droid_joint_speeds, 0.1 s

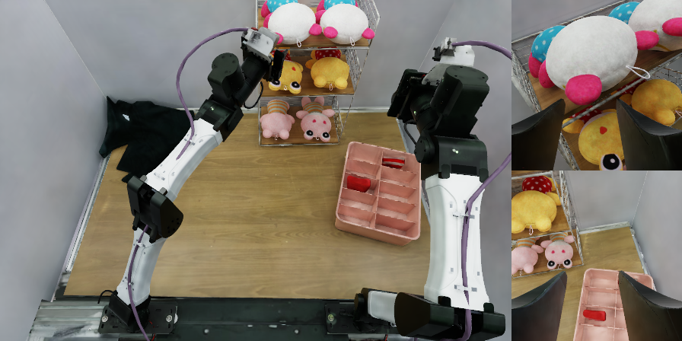R joints -8 76 96 -34 0 2, 394 -362 428, 96 -14 -25, -16 -99 -4, 53. L joints -35 134 141 9 1 14, 573 -74 437, 79 -55 28, -50 -83 -22, 53. Camera -97 -38 907, 54 2 -84, 0 -100 -2

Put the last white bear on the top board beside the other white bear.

[0.00, 0.00, 0.00, 0.00, 0.00, 0.00, 0.34, 0.00, -0.30, -0.53, 0.24, 0.00, 0.00, 0.34]
